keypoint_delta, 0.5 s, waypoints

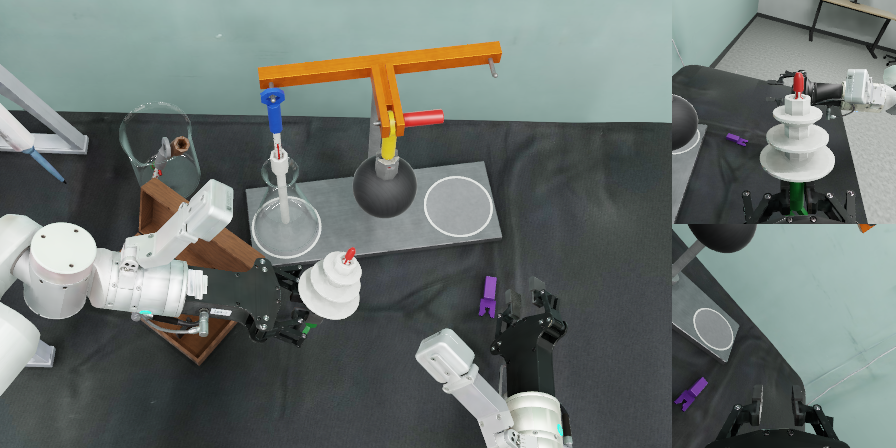R 212 959 391, 9 23 97, 61 -78 13, 28. L -26 899 356, 94 33 0, 7 -22 -97, 14. Camera 1126, 0 89 45, 100 0 0

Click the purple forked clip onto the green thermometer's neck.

R514484584472599424512646434 L500500500499503514501497486
